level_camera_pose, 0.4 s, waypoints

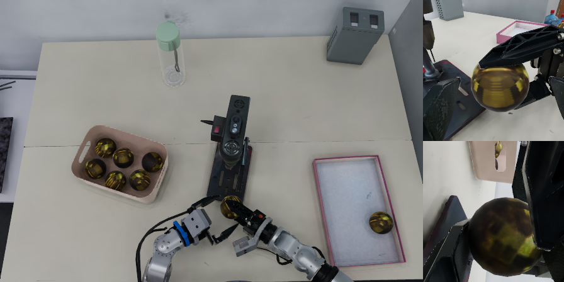R 54 988 231, -79 13 60, -10 -99 8, 57. L 41 971 214, 84 15 52, 52 -1 -85, 80. Camera 1079, 1 92 39, 100 -1 0
R513747308421513560490401508057 L510743304584515552552499415080

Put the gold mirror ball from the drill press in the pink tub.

R512747307420512559491401508046 L514746307584518552553498415081
